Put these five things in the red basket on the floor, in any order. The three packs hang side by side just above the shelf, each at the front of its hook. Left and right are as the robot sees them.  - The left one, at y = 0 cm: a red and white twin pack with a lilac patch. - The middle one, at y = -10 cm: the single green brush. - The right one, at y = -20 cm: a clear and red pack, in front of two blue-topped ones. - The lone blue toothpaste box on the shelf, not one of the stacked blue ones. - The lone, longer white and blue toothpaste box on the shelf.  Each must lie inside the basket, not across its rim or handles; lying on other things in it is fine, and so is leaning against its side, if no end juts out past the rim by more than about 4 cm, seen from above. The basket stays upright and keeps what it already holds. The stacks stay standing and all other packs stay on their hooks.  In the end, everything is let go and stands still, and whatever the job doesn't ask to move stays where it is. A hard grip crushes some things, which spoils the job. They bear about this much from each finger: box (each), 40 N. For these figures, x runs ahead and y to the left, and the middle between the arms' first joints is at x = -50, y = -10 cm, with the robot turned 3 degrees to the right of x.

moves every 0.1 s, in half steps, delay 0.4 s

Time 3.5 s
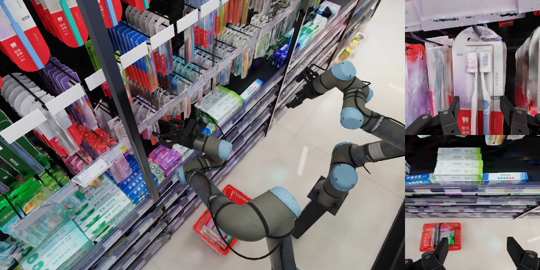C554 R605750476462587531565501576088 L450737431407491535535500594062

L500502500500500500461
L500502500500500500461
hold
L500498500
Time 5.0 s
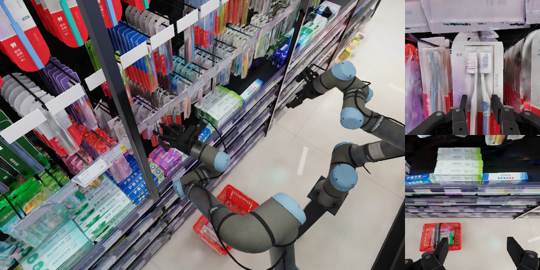C554 R605750476462587531565501576088 L453736428415492552552500585040

L522486482500510500490
L522490482
L514494488
L507496495
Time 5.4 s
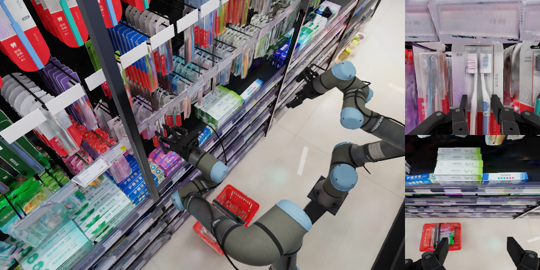C554 R605750476462587531565501576088 L457734425423492564564500577040

L502496498
L502496498
L502496498
L502496500
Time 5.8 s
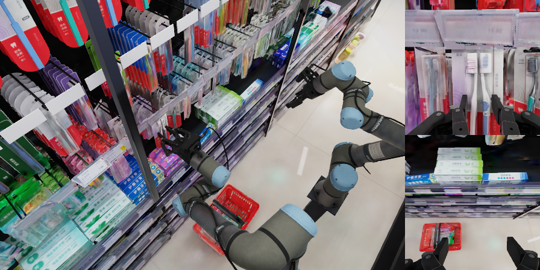C554 R605750476462587531565501576088 L459733422425492566566500575040

L502496500
L502496500
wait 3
L500516498
L500532498
L505560495
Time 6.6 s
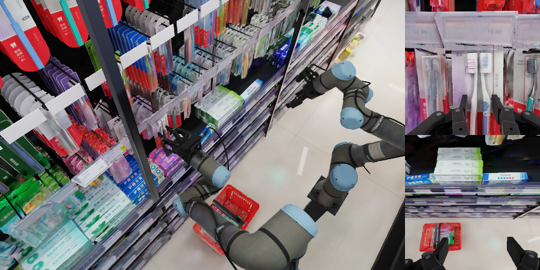C554 R605750476462587531565501576088 L460732422425492566566500575040

L505574495
L524566478496500497490
L541548463495500495490
L571542436488498488490
L586550422485498483490
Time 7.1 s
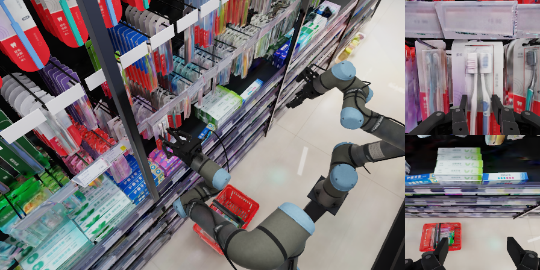C554 R605750476462587531565501576088 L460738422425491566566500575040

L591582417477496471490
L584610422472494466490
L576634429468492462490
L574638432468494462490
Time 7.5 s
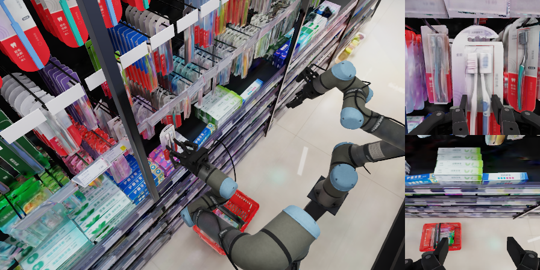C554 R605750476462587531565501576088 L469747414425498566566500575040

L567648445471494460490
L561652454470494462490
L552662473474492465490
L546662482476494467490
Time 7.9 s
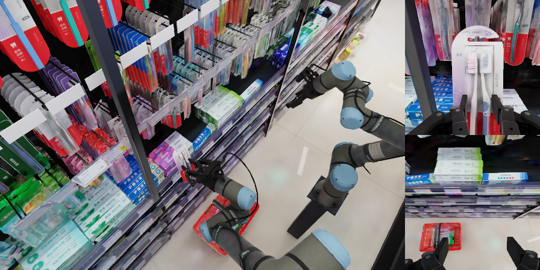C554 R605750476462587531565501576088 L483764401425521562564500577040

L540668493480494468490
L538668495480494468490
L537670497480492468490
L540668495480494468490
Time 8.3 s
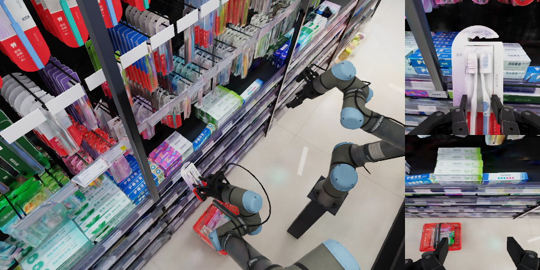C554 R605750476462587531565501576088 L495794393432552552560499580040

L540668495480494468490
L540668495480494466490
L537668497478494467490
L537666497480494468490
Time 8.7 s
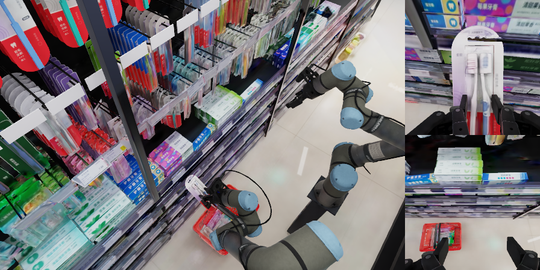C554 R605750476462587531565501576088 L502824392442570541556497583040

L537666497480494468490
L540666495480494468490
L538666495480494468490
L538664495480494468490
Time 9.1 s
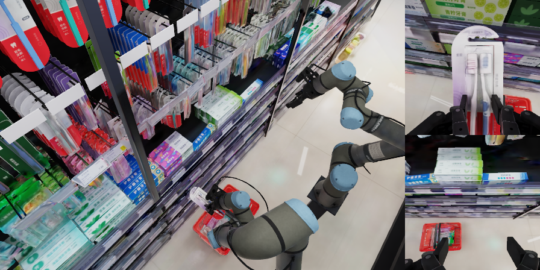C554 R605750476462587531565501576088 L508851392455584531553496585040

L538662495480494468490
L538660495480494468490
L534640494483494472490
L529620495486494477490
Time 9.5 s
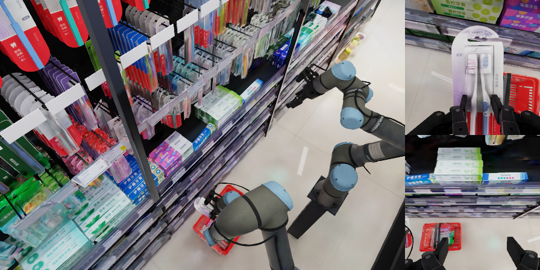C554 R605750476462587531565501576088 L516884391475595517548497588040

L521586496489496484490
L515568497490498486490
L509534496495498493490
L505516497
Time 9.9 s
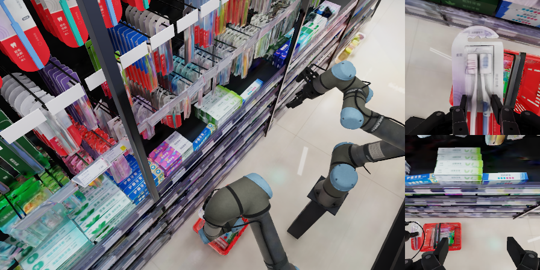C554 R605750476462587531565501576088 L522912391493600505545499589040

L503502496
L501504496
L501502496
L501502496
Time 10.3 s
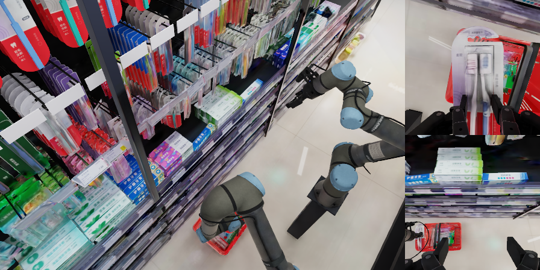C554 R605750476462587531565501576088 L524922391500600500543500590040

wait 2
L498516498
L498530498
L494562497
L493582495502498498490
L489618492502494498490
L489634492502492498490
